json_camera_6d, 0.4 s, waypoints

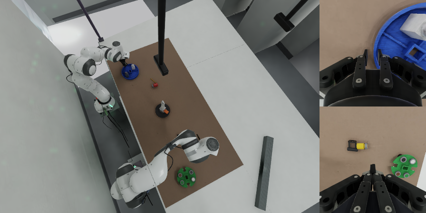R 271 297 1077, 0 30 95, 43 86 -27, 1. L -393 -456 1640, -2 30 95, 68 70 -21, 26. Camera 1453, 0 -31 -95
{"right": {"position": [0.271, 0.297, 1.077], "rotation": [0.904, -0.409, 0.126, 0.428, 0.862, -0.271], "gripper": 0.001}, "left": {"position": [-0.393, -0.456, 1.640], "rotation": [0.734, -0.643, 0.218, 0.679, 0.703, -0.212], "gripper": 0.026}}

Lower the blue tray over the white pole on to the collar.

{"right": {"position": [0.271, 0.297, 1.077], "rotation": [0.904, -0.409, 0.126, 0.428, 0.862, -0.271], "gripper": 0.000}, "left": {"position": [-0.390, -0.453, 1.651], "rotation": [0.730, -0.648, 0.217, 0.684, 0.694, -0.226], "gripper": 0.026}}
